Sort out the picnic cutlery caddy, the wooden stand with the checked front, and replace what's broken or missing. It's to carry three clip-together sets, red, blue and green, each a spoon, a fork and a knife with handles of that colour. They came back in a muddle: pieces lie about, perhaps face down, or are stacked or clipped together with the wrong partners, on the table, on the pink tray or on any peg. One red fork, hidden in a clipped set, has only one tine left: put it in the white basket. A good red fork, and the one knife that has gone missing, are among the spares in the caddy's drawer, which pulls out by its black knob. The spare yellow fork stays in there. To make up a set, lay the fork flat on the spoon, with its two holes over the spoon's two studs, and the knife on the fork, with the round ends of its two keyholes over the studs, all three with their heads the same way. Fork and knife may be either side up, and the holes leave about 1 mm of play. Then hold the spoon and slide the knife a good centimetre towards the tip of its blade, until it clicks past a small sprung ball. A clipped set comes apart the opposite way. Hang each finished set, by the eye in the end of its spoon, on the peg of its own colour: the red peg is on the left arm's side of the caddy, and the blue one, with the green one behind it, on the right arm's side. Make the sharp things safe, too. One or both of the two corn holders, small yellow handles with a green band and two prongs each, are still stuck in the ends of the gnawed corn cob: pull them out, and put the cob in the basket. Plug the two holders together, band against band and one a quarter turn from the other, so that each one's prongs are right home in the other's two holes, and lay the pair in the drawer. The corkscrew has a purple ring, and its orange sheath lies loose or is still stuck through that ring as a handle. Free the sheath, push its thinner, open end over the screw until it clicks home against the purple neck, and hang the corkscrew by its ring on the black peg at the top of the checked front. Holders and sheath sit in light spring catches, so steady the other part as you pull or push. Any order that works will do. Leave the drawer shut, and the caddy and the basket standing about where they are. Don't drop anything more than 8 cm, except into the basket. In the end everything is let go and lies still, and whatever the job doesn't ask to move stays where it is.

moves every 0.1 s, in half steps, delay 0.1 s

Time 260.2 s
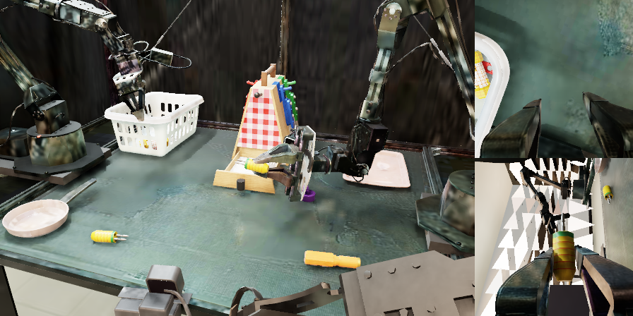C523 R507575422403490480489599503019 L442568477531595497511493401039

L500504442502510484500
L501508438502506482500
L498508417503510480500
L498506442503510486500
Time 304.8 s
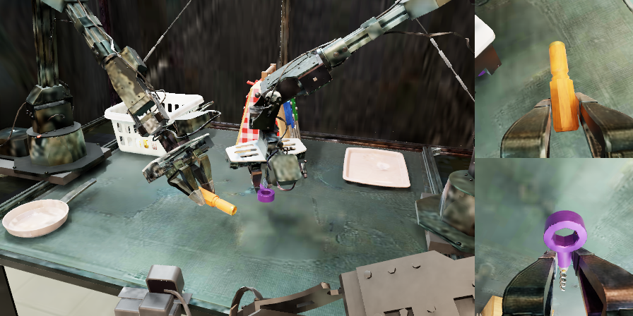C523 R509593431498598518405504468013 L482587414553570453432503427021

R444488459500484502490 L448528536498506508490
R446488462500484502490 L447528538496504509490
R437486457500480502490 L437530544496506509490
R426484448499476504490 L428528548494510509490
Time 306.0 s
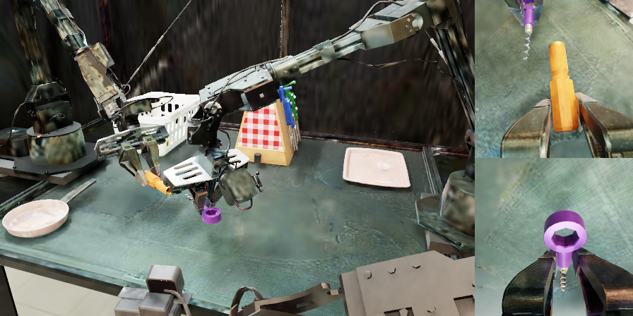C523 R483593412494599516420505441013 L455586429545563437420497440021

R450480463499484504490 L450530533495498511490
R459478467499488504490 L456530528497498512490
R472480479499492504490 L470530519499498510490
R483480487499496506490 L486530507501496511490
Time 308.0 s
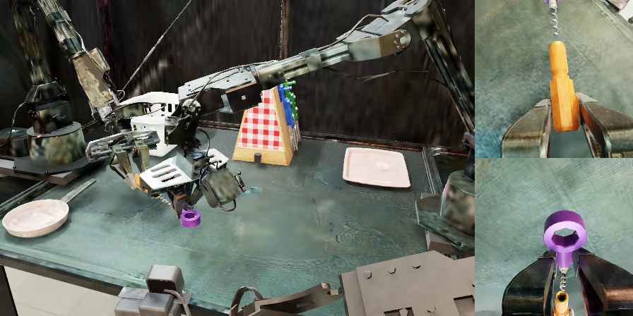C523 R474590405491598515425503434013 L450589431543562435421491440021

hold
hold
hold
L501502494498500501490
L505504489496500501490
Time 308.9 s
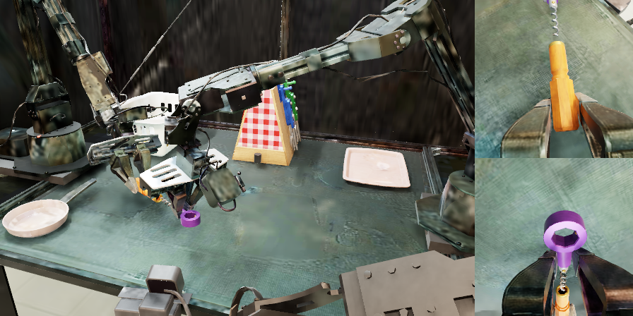C523 R474590405491598515425503434013 L451591429542562434422488439021

L500498498
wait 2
L503500495
L506500491
L509498488
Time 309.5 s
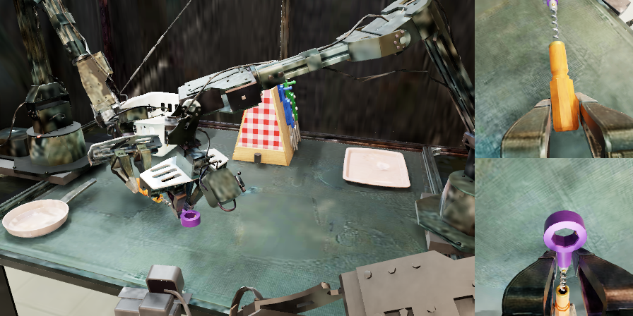C523 R474590405491598515425503433013 L452591429542562434422488439021

L509498490
L509498490
L511498490
L508498492
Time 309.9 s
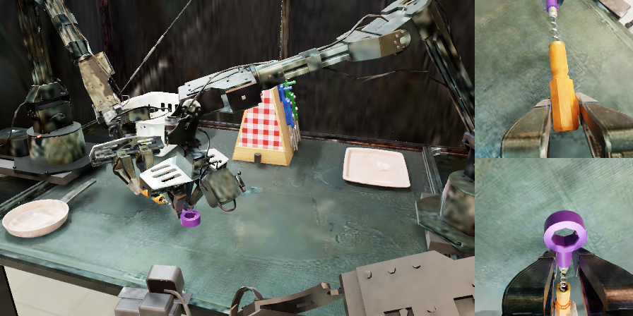C523 R474590405491598515425503433013 L453590427542561433421488439021

L505500497
hold
hold
hold
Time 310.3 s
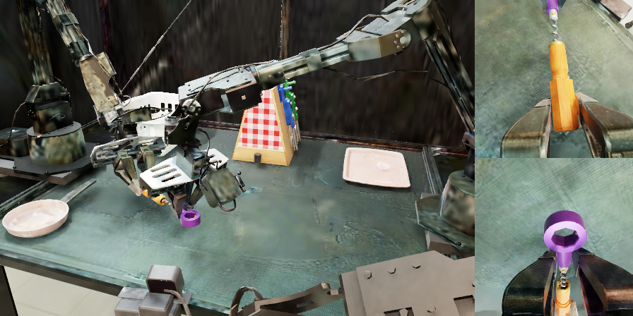C523 R474590405491598515425503433013 L454591426542562433421488439021

hold
L511498490
L517500482
L519498472499500498490
L522498470
L515498481
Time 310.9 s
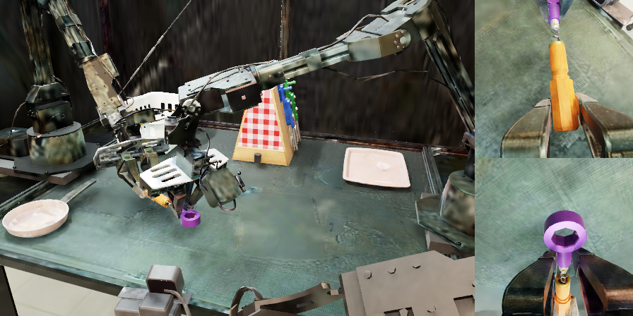C523 R474590405491598515425503433013 L457590423543561433421488439021

L514498485
L514498485
L512498485
L509500488
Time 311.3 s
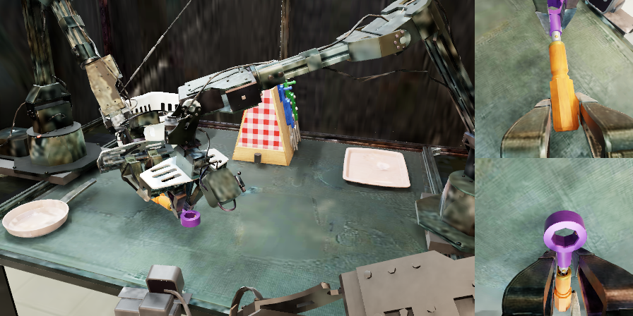C523 R474590405491598515425503433013 L459590420543561433421489439021

L509498488
L507498487500500498490
L508496485
L510498486
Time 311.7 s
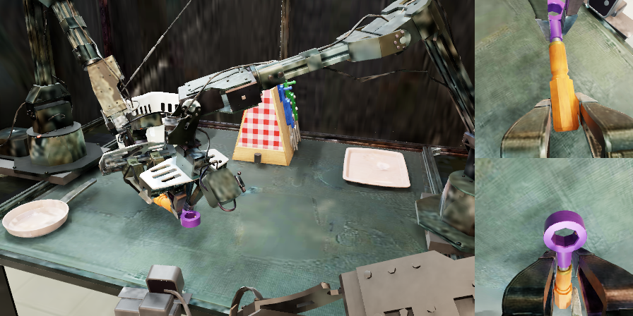C523 R474590405491599514425503433013 L461590418543561433421489439021

L504498491
L503498495
hold
L500496498
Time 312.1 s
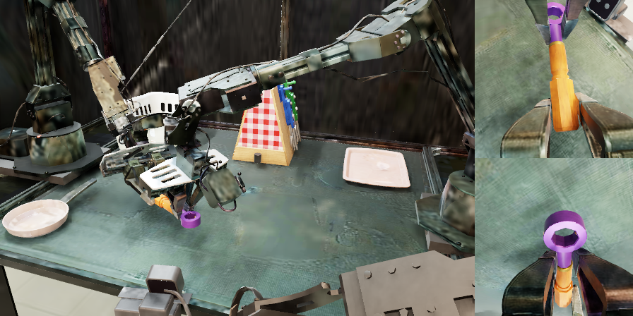C523 R474590405491599514426503433013 L462590417543561433422489439021

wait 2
L500498500500500498522
L500498498500500498522
L500496498498500500517
L500498500
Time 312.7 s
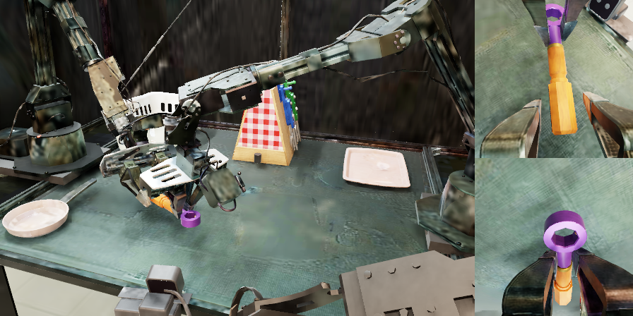C523 R474590405491598515425503434013 L462590416544561434421490439040

R499500496
R499500496
R501502496
R501500496
hold
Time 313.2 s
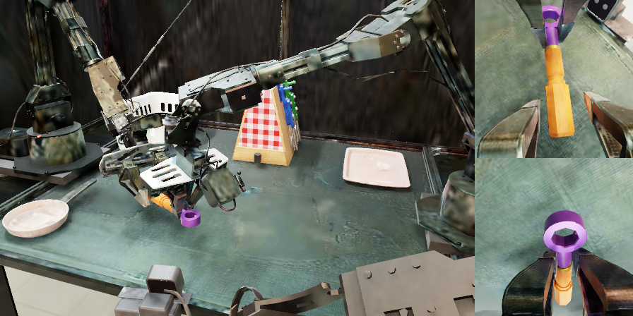C523 R474590406491598515425503434013 L462590416543560433421490440041

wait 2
L486484523
L471466542
L463466548
L446482544
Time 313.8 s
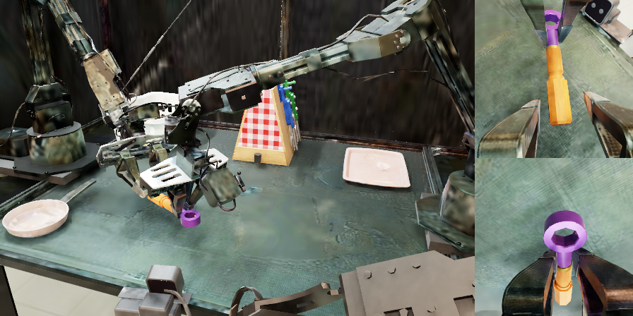C523 R474590406491598515425503434013 L459586420544559432421489439041

L429498538
L428506531
R508494518510508502490 L423510528
R517486537517516506490 L417512528
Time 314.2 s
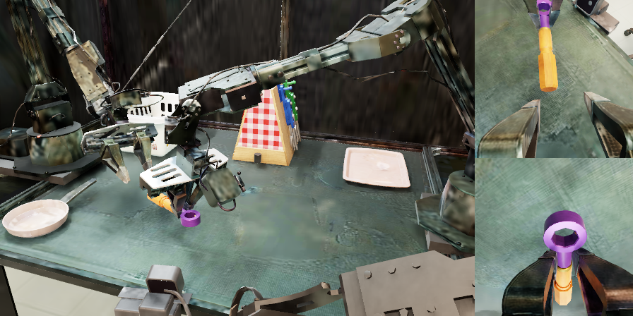C523 R474591406491598515425503434013 L450583426545559433422489439041

R519480540518518509490 L421512526
R523472549522520510490 L449514516
R528470559526524511490 L473516508505502503500
R530466567530528514490 L486518507505502503500
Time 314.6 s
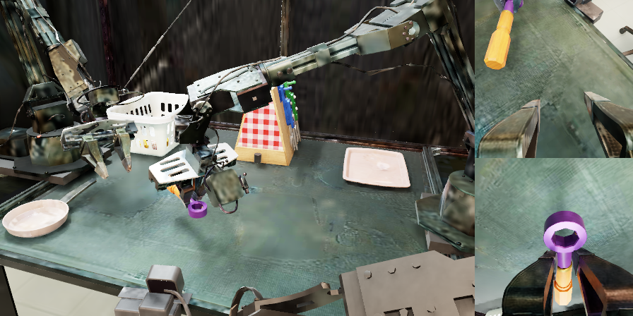C523 R478588414489595528417507445013 L440582429545558432422489439041

R532466570531528514490 L488516505
R531468572531528514490 L491514504
R533466572530528512490 L491514504
R533468574530528512490 L493512502
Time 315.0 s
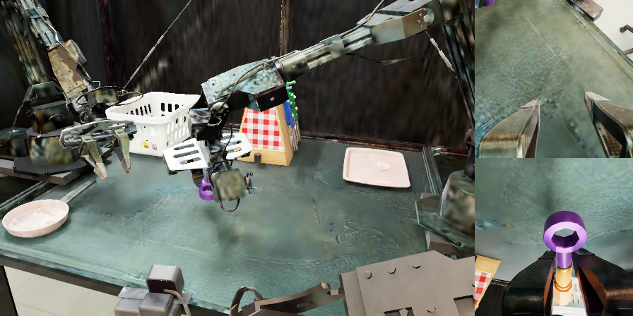C523 R484583424488588546408507462013 L439583429545559433422489439041

R536468579532530510490 L496510501
R536468579532530512490 L496506501
R536468579532530510490 L498504501
R536466577530530512490
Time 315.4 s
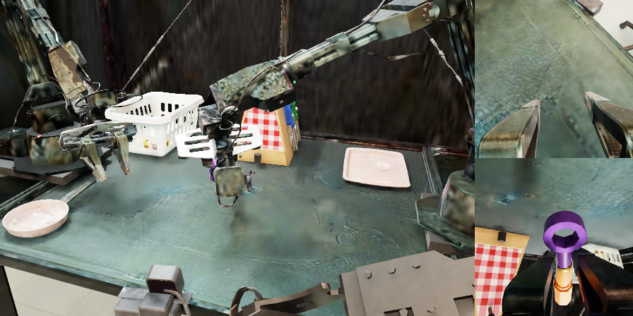C523 R490578436492577563402505481013 L438584429544560433421490439041

R538468578532530510490
R536468577532530510490
R536468577532530510490
R526482552522548545490
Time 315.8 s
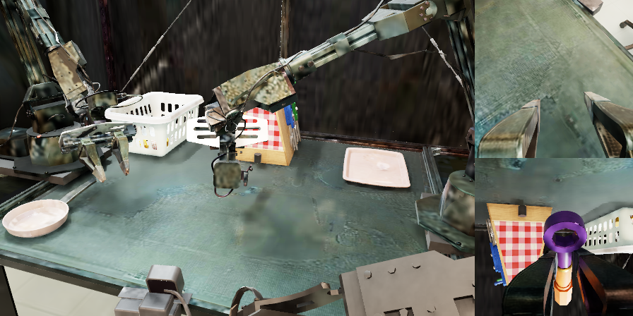C523 R496572448500564576400499501013 L438584429544560433421490439041

R514494528513564578490
R505502512507570595490
R503504505506570598490
R501504504508572601490
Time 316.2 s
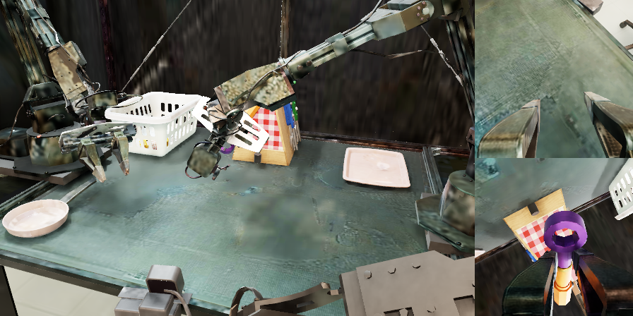C523 R499571452502560580427446542013 L438584429544560433421490439041

R499502506507572603490
R497502505507572603490
R496502507507572603490
R496500507507572605490
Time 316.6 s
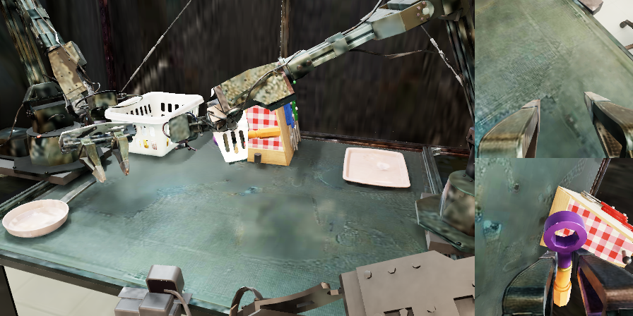C523 R499572451500559581491420559013 L438584429544560433421490439041

R498502508507572603490
R498500510507572603490
R499498510507574605490
R499498510507572605490
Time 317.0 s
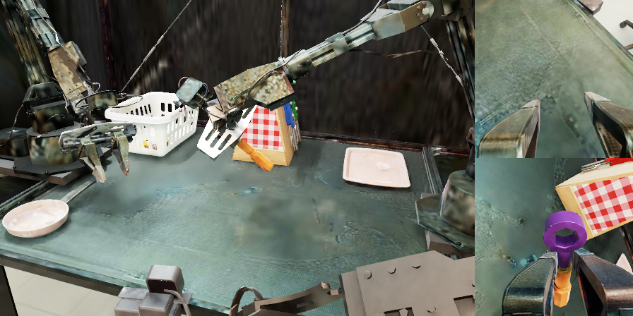C523 R498573450500558582567439543013 L438584429544560433421490439041

R501498511507572605490
R513486530516554568490
R523476549523536533490
R529472563528528513490
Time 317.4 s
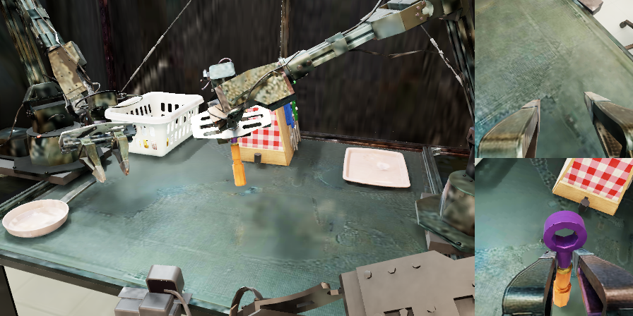C523 R497573452502554584599485507013 L438584429544560433421490439041

R530474567528526511490
R530478567529526509490
R531482566527526507490
R522490545520518503490
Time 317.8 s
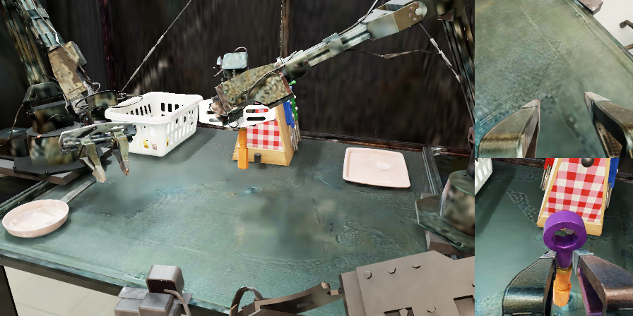C523 R502567463513542590599494489013 L438584429544560433421490439041

R517488539518516502490
R513488538517516504490
R513488538517516504490
R513492532514512501490
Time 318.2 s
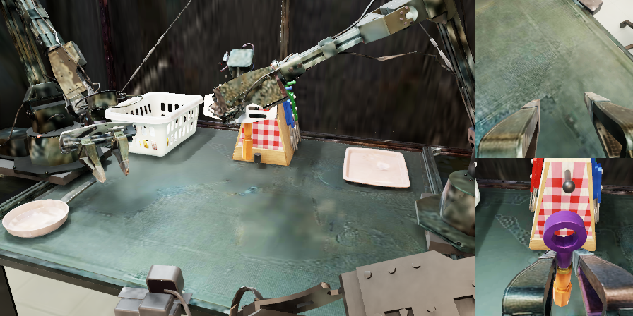C523 R506565469521534592598499478013 L438584429544560433421490439041

R507498529510506501490
R504502526506502500490
R506504526
R506506526
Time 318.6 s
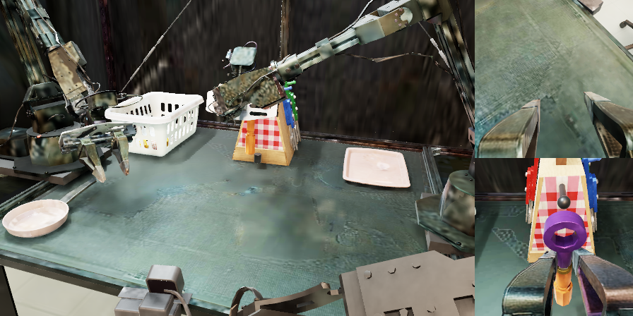C523 R507564473524531592597501475013 L438584429544560433421490439041

R506506524
R507506522
R507506520
R506506516
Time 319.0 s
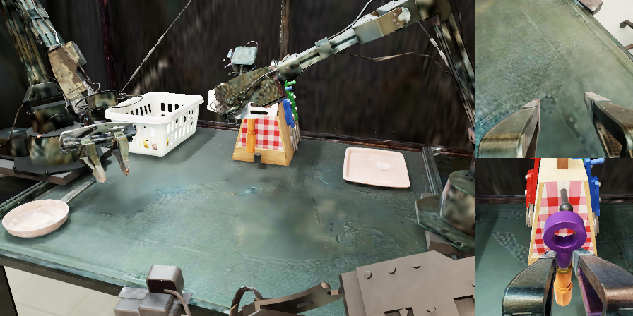C523 R507564476524531592597501474013 L438584429544560433421490439041

R505506512
R504504509
R504504507
R504504507
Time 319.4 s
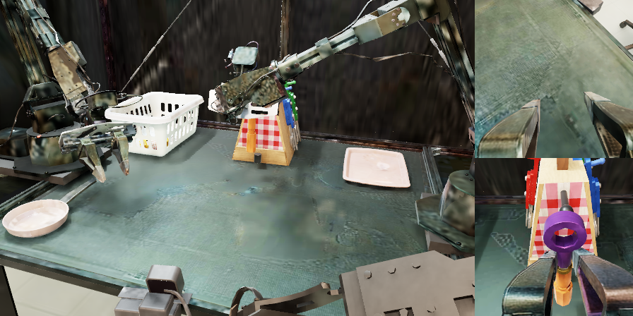C523 R508564477524531592597501474013 L438584429544560433421490439041

R503506505
R501504504
hold
hold
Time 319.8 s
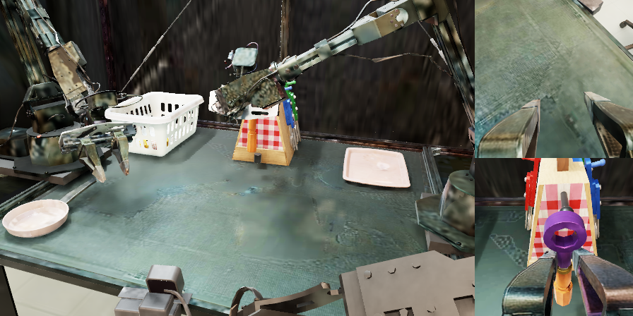C523 R508565478524530592597501474013 L438584429544560433421490439041

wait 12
R504502507498500501490
R507504512494500500490
R509504521
R511502523
R510500525
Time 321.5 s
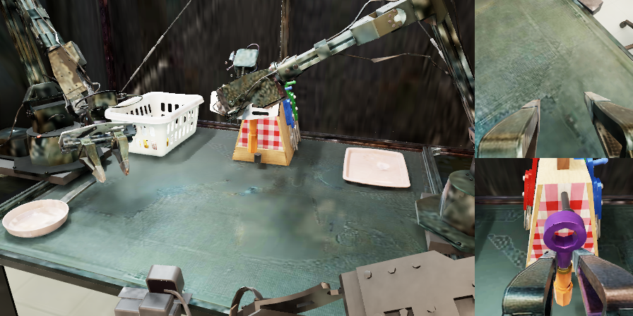C523 R509566480525531592597500474013 L438584429544560433421490439041

R512500526
R514500526
R517502529
R519506532
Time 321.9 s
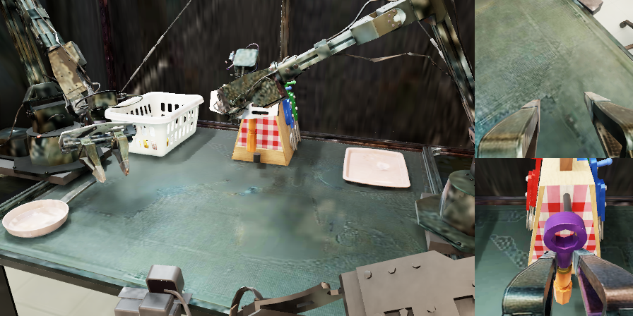C523 R508566481523531592597501476013 L438584429544560433421490439041

R520508534
R524512535
R525514533498506500490
R524512529498506500490
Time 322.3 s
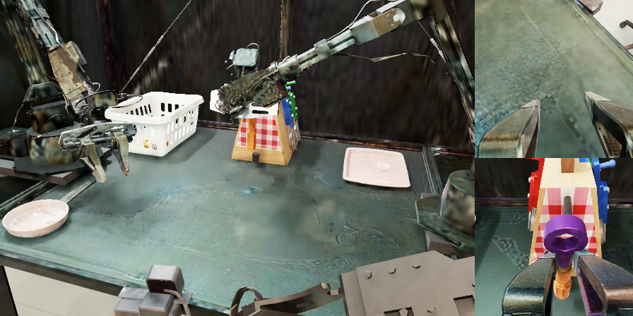C523 R508566483522531593597501477013 L438584429544560433421490439041

R524512527498506500490
R525512525497506497490
R525512525497508497490
R525512525496508499490
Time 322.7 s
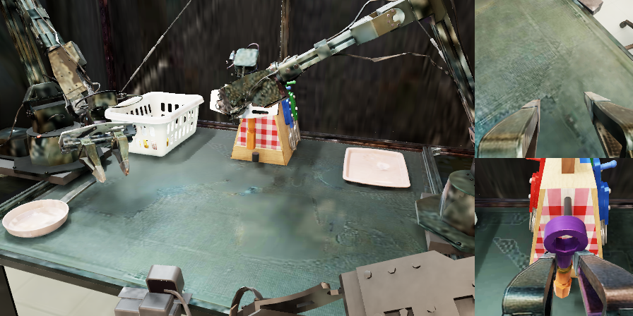C523 R508566484521531593597502477013 L438584429544560433421490439041

R525512525497508497490
R523510522497506497490
R523510522496506499490
R525510523496508499490
R525512523497508497490
R523512522497506497490
R523512522497508497490
R523512522497508497490
R523512522496508499490
R523512522497508497490
R523512522497508497490
R523512522497508497490
R518508509492508500490
R515504498487508501490
R511500490485508502490
R503494486487506503490
R501494486489504503490
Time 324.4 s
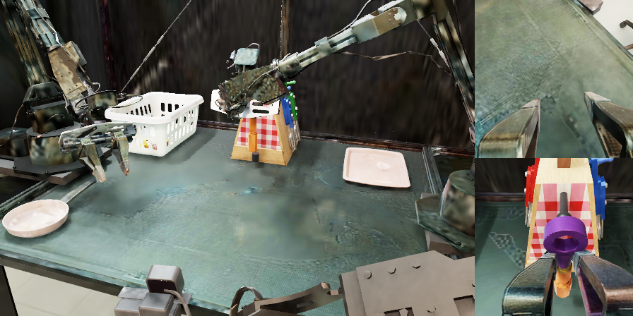C523 R508567482523536590597500475013 L438584429544560433421490439041

R499490489493502502490
R495482488495502503490
R490478483495500505490
R488478481495500505490
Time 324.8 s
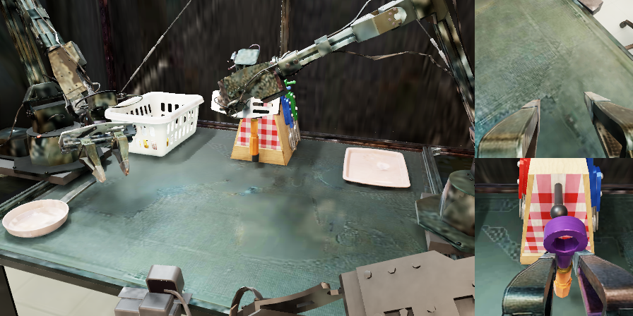C523 R509568481526541588596499473013 L438584429544560433421490439041

R486476476494498507490
R486474476497498505490
R485474478499496506490
R486478482501496504490
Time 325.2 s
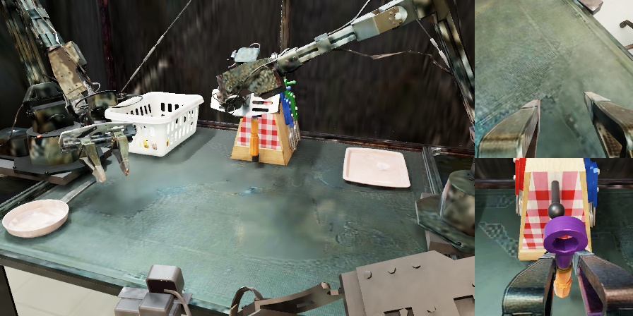C523 R509568480527544586596498471013 L438584429544560433421490439041

R484478482501494504490
R484478482501494504490
R484478482501494504490
R487482486
